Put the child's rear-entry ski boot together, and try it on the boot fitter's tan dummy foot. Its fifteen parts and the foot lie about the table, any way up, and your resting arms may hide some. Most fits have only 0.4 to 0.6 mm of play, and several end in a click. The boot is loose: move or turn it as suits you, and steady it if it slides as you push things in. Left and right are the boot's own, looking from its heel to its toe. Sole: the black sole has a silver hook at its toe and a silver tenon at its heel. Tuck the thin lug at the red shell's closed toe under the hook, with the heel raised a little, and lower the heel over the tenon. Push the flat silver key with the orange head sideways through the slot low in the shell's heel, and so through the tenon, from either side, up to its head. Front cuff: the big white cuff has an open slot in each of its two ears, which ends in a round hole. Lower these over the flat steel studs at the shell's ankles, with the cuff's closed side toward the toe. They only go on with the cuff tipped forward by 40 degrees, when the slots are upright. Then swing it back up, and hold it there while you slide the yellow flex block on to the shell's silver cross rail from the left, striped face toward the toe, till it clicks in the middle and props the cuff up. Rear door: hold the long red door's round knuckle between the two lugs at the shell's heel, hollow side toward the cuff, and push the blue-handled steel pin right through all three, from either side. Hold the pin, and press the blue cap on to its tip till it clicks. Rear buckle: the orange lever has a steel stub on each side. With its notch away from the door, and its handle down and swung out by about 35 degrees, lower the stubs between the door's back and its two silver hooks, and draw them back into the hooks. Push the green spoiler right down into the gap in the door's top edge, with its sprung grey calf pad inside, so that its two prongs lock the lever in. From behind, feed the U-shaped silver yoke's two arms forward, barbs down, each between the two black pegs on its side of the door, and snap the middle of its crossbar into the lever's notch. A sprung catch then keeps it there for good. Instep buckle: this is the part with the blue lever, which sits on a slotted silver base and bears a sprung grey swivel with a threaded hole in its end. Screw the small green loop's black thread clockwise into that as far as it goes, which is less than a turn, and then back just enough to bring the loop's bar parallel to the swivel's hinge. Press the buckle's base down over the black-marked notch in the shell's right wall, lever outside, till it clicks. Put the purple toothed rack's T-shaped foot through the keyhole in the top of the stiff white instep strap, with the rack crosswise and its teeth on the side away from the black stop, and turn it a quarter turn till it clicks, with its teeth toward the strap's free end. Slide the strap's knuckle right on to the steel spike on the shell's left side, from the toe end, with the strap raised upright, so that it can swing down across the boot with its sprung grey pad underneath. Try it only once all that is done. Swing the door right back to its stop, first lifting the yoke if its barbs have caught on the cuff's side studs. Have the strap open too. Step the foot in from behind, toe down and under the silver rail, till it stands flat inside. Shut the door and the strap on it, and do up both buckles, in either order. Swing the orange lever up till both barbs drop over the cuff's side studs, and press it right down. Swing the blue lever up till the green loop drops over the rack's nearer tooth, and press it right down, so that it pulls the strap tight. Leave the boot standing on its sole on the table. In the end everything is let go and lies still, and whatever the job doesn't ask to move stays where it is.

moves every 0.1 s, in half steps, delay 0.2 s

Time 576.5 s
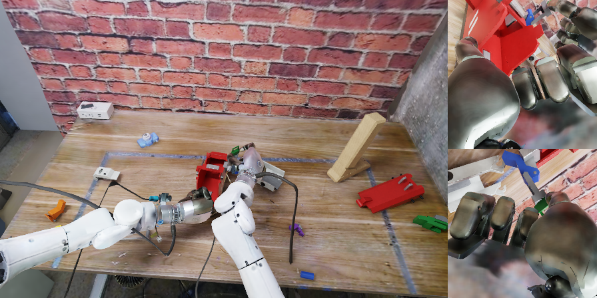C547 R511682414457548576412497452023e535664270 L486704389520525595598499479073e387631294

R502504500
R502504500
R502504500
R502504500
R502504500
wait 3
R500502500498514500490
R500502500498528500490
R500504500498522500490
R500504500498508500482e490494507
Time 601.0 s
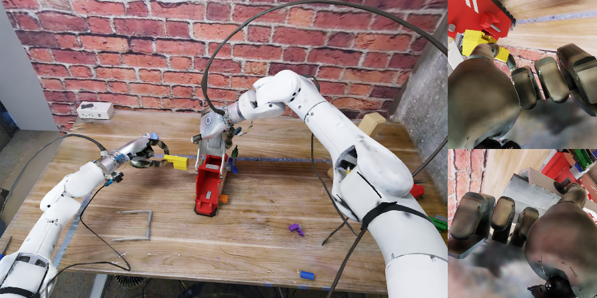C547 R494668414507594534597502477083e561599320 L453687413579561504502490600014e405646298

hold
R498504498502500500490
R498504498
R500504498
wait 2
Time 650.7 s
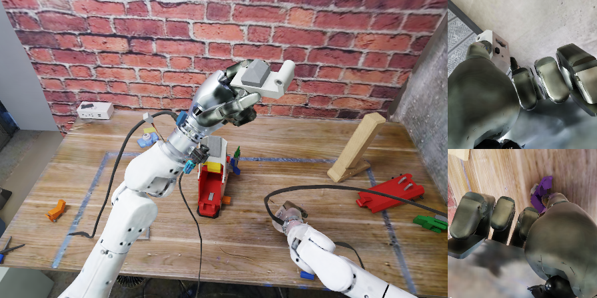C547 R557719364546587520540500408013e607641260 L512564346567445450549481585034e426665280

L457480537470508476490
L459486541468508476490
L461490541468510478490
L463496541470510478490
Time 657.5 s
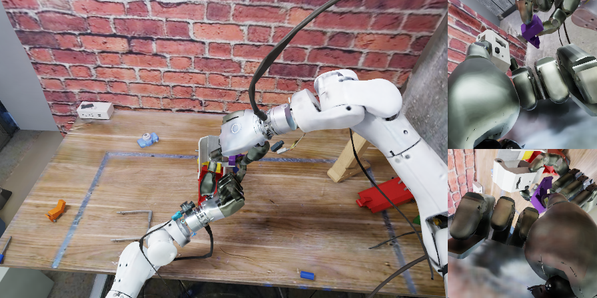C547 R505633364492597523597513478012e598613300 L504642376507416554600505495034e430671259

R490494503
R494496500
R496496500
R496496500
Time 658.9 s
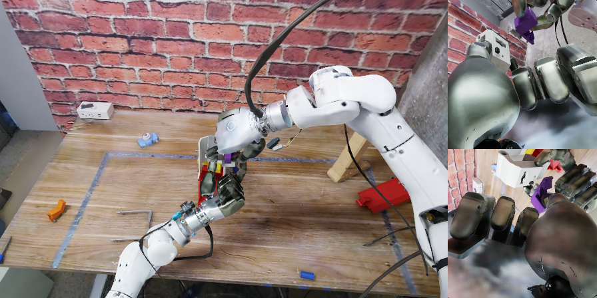C547 R503632365490597524597514481012e596613302 L504642376507416554600505495034e430671259

R501508510500496506491
R501506512
R499506512
R499506514
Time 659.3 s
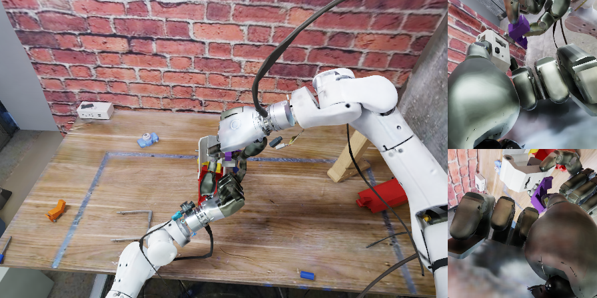C547 R504634368486596525597518484012e595614303 L504642376507416554600505495034e430671259

R499502508
hold
hold
hold
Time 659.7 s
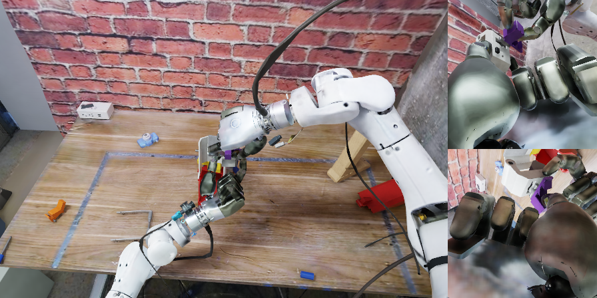C547 R504634369486596524597518484012e594615303 L504642376507416554600505495034e430671259

hold
R500502506
R499504510
R499504508
R499502508
R501504514
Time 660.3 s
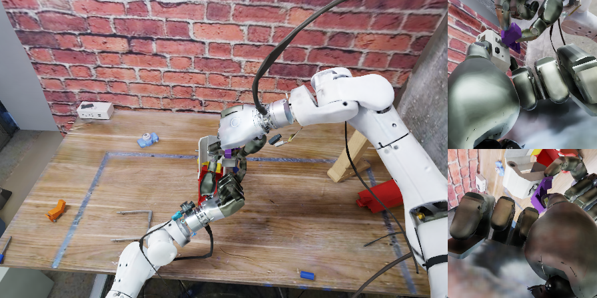C547 R504635371486596524597519484012e593615304 L504642376507416554600505495034e430671259

R501506514
R501504508e502486504
Re504486502
R504502500
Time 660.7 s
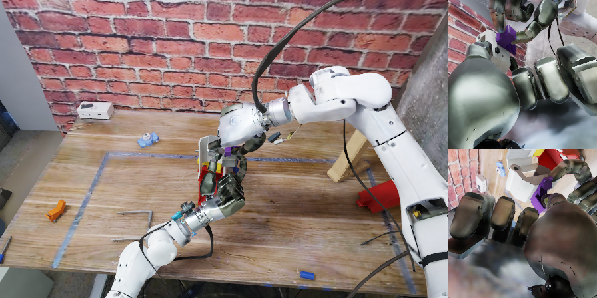C547 R503635373485596524597519484012e592614305 L504642376507416554600505495034e430671259

R504502500
R504502500
R502502502
R502502502
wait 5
R502502500499504510491 L500500500500500498490
R502500500498510522491 L502500500500498496490
R502502500498512528491 L502502500500498494490
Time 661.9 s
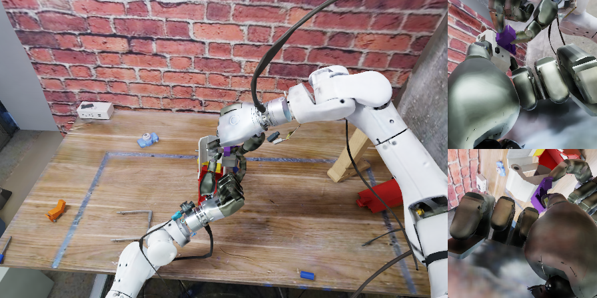C547 R503635373482595524596523483012e594616303 L504642376506416554600504496034e431671259

R504504500498512526491 L504504500500498494490
R504506498498512526491 L504504498500500494490
R504502498498510528492 L504502498500500494490
R504502498498510530492 L504500500500498494490
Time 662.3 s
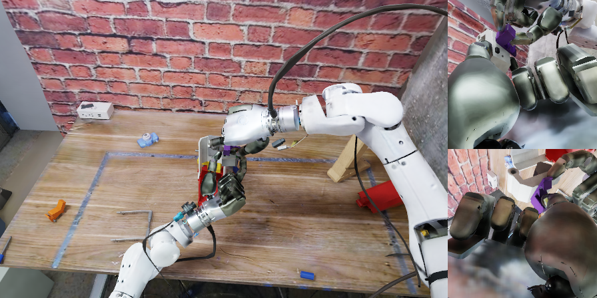C547 R503635373469591526590537476011e596623297 L504642376502416554600501497034e432671259

R502502500496510530492 L504500500500498494490
R502500498496510530493e509544453 L504500498500498494490
R502502498498510530493e507542453 L504502498500498494490
R502502498499506518494 L504504498
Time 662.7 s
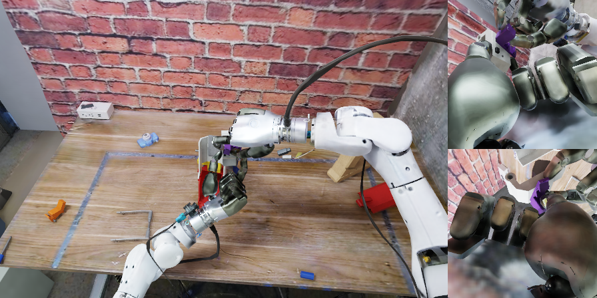C547 R503635373451583528577556470008e598633289 L504641377498415553600497499034e434671259

R502504500498504506495 L506506498
L502502498
hold
L504502498
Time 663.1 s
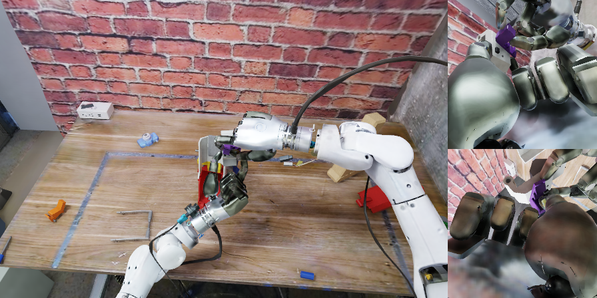C547 R504635373448580528574559468007e598636285 L504642377497415553600496499034e434671259

L504502498
L504502498
L502502498
L502502498
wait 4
R500498500500500500520
R500498500500500500520
R500498500500500500515
R500502496
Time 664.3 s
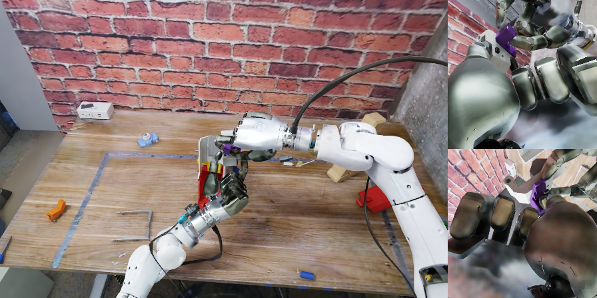C547 R504635373447580529573560467021e598636285 L505642376497416554600496498034e435671259

R500504496 L496498502
L496500502
L496500502
R498504498501490488500 L496500502
R498504500502484474500 L496500502
R496494506504482468500 L496500504
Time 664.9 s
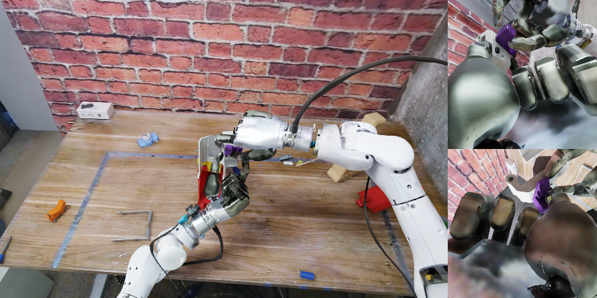C547 R504636372451583526578556470023e598632288 L505642376497416553600496498034e435671259

R494486506506480468500 L496500504
R494488504506480468500 L496500502
R492488507504480468500 L496500502
R492488507504480468500 L496500502
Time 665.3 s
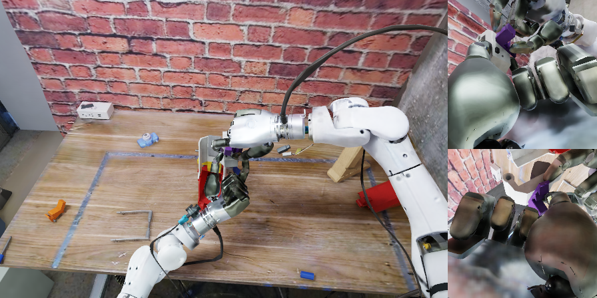C547 R504636373465591523590539480023e596622298 L505642376497416553600496498034e435671259

R492488507506482468500e476410552 L496502502
R494486506505490482500e488438529
R498488506504496494500
R500490504502500500476 L502504500
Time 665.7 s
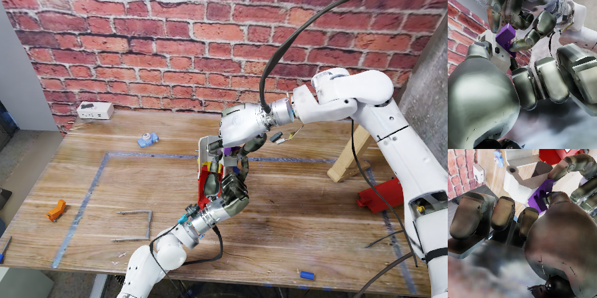C547 R503636373481596521597522491023e592611306 L504641376497415553600495499034e435671259

R500496500500500500476 L504504500
R498496502500500500486 L506504498
R498494502500500500486 L504502498
R498494502502500500486 L504502498
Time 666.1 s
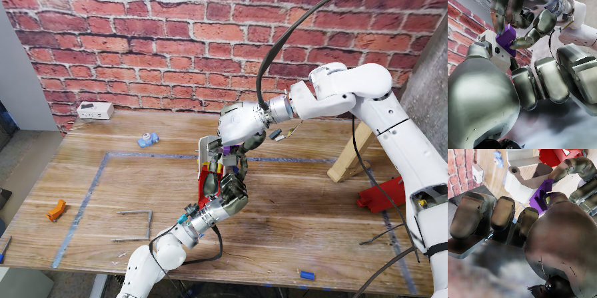C547 R503636373481596521597521491017e592608307 L504641376496416553600495499034e435671259

R498494502 L504502500
R498494502 L504502500
R498494502 L504502498
R498494502 L504502498
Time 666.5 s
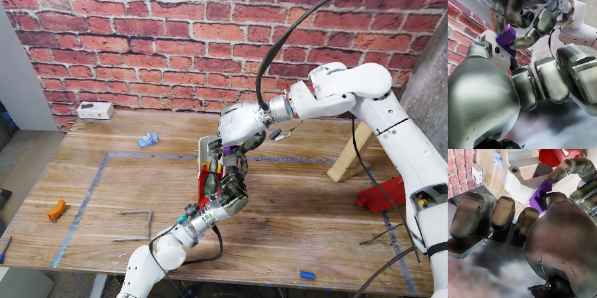C547 R503636373481596522597521492017e592609307 L504641376496415553600495499034e435671259

R498494502 L504502498
R498494502 L504502498
R498496502 L504502498
R498496500 L504502498
R498496500 L504504498
L504504498
L506504498
L506504498
L504504498
R500498500499502508490 L504502498
R500498502499504516490 L502502500
R500500500499506520490 L502504500
R500500500497506518490 L504504498
R500500498497504512490e517508485 L504504498500502500514
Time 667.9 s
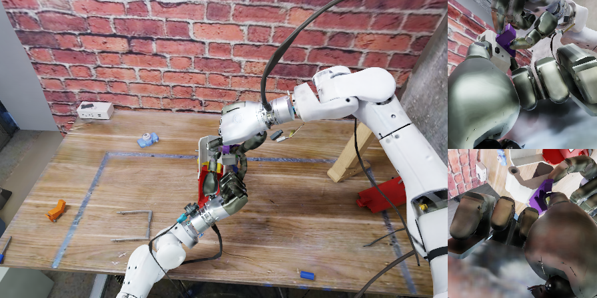C547 R503635373473594523595530489017e594611305 L503641377496415553600495500034e435671259

Re513496491 L504504498500502500505
L504504496500502500505
L504502498
L504502498
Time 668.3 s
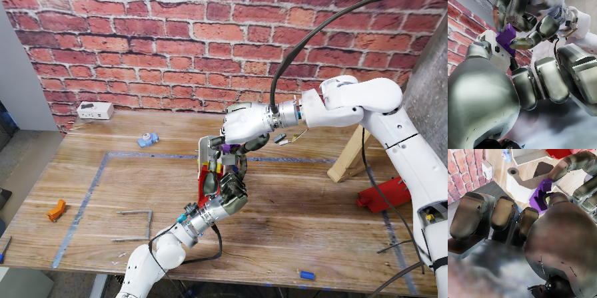C547 R503635374470593522593534487017e596613303 L503641377496415553600495499035e435671259

L504502498
L504504504498496500500
L505506510498490500500
L504506506498492500500
R500504498500498498490 L502504502
R500502498500498498490 L500504502498500502465
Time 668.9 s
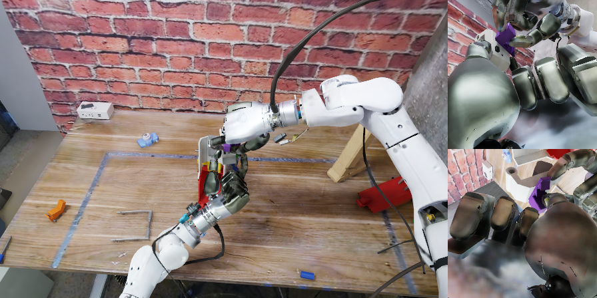C547 R503635374470593523593534487013e596613303 L504641378494416553600494503035e436671258

R498502498500500500490 L500504502500500500465
L500504502500500500469
L500504502500500502469
L502504504498500502469
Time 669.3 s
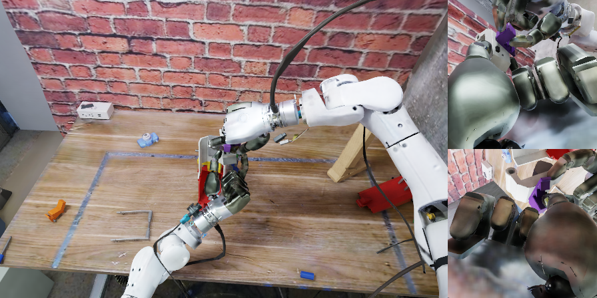C547 R503635374470593523593533488013e596613303 L504641377493416554600494503034e436671258

L502504504
L500504502
L500504502
L500504502
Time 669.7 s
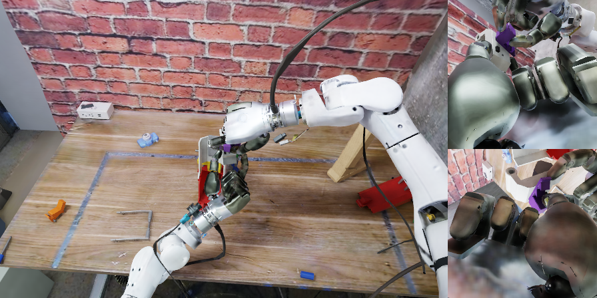C547 R503635374470593523593533487013e596613302 L504641377494416554600494503034e436671258

L500504502
L500504502
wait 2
R500500498500502506490
R498498498499504512490
R500498498499502510490 L500502502500500500514
L500502502500500500513
L500502500500500500513
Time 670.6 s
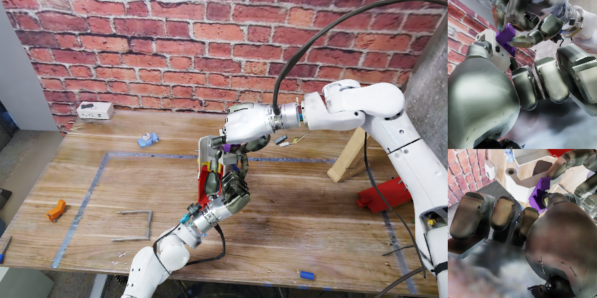C547 R503635374466591523591538486013e597615301 L504642378494416554600495503037e436671258

L498498502
R504504506 L494494502
R504504506 L494494502
R504502504 L492492503
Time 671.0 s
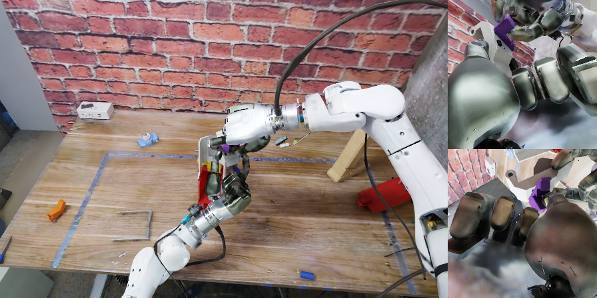C547 R502634373465591523591539487013e597616300 L505643377495416555600496502041e437672257

R504502504 L492494503
R504502504 L494494502
R502502504498504504490 L492492507498488498500
R502502504499504510490 L493492513494478498500
R504504502499506514490e518512477 L492490507496484496500
R508504503497508516490e524514470 L494492498498494496500
R510508503497508512490 L494494500
